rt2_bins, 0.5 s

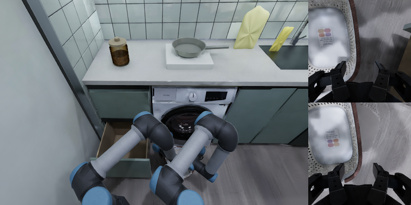R 436 -374 125, 8 -1 -100, 31 -95 4, 55. L 490 -116 112, -17 7 -98, -32 94 12, 55. Camera -126 -66 1496, 68 4 -73, 4 -100 -2

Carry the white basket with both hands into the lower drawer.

0 134 127 111 128 128 128 90 125 129 114 128 128 128 89
